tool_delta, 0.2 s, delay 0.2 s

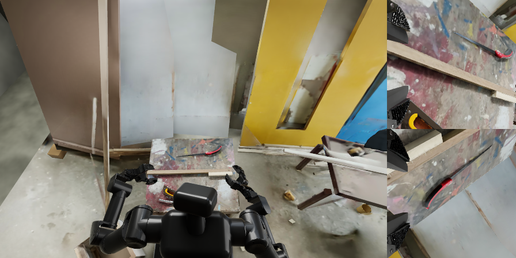R 262 1319 525, -38 42 82, 55 -61 57, 64. L -258 1339 507, 62 72 33, 36 11 -93, 66. Camera 1441, 0 83 55, 100 -1 0

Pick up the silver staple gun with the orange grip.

R527467501506509469501 L498536509476495524499
